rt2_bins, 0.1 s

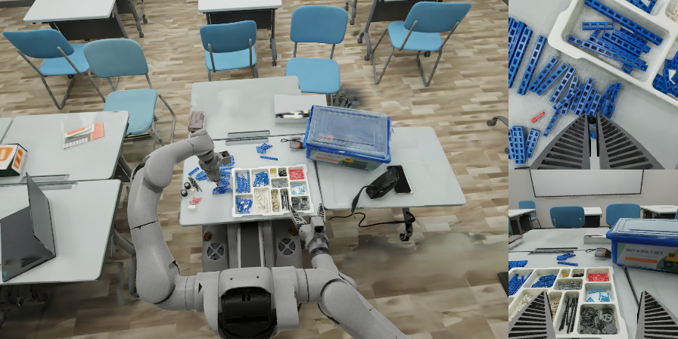R 362 -249 158, 93 2 -37, 2 -100 -3, 119. L 559 140 53, 1 -5 -100, -89 -46 1, 9. Camera -129 -33 1271, 53 -1 -85, -5 -100 -3

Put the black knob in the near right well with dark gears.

0 128 128 128 128 128 128 2 125 116 128 127 127 126 240
